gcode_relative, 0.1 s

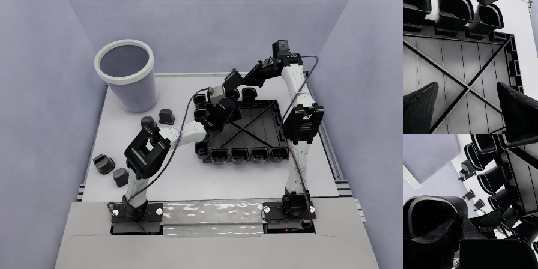R 507 -134 226, 28 75 -60, -45 -45 -77, 6. L 400 -87 154, 84 -33 -43, -9 -87 49, 76. Camera -169 45 960, 49 0 -87, -2 -100 -1

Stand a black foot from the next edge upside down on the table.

T1 G91 G1 X-8.8 Y15.6 Z-0.2 A1.4 B4.9 C-0.1 S0.0
T2 G91 G1 X-5.6 Y15.2 Z7.8 A-4.5 B-1.5 C2.0 S75.9
